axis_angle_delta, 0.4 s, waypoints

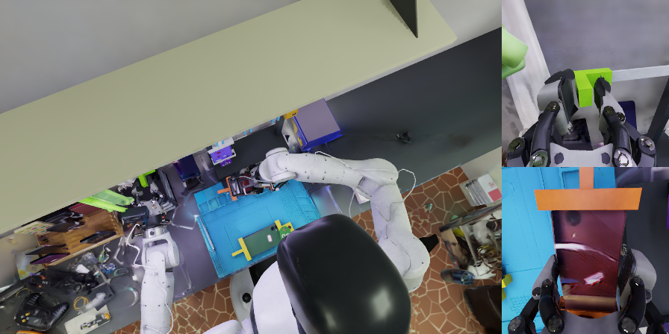R 420 -2 96, 14 43 -89, 99 -14 8, 80. L 518 308 324, 95 -19 26, -20 -98 -1, 22. Camera 190 89 1228, 24 -11 -96, -41 -91 0

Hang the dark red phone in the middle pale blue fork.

right position: -0.1 -1.5 2.7; rotation: 0.67 -0.46 -0.58 27.6; gripper: 6.1
left position: 0.0 0.0 0.0; gripper: 2.1
